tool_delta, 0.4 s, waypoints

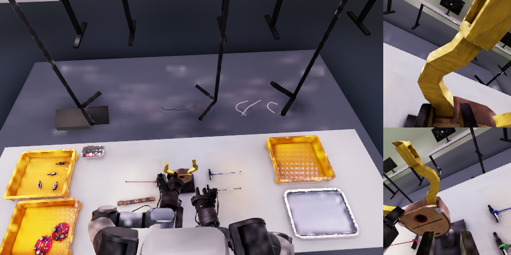R 36 1116 396, -20 23 95, 89 45 8, 27. L -111 1122 478, 2 22 97, 89 -45 8, 26. Camera 1317, -1 82 57, 100 1 0

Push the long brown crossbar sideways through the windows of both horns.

R500500500500500500499 L501491455513493490501
